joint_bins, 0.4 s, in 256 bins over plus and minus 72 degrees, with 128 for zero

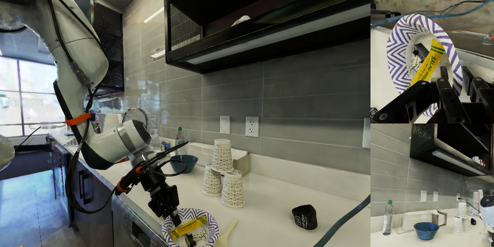R joints -33 -1 27 -153 -69 136 48, 400 -153 22, 6 -65 -75, -9 75 -66, 19. Camera 118 -462 346, 73 68 -8, 68 -73 0

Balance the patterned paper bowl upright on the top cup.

129 128 127 128 128 128 128 40
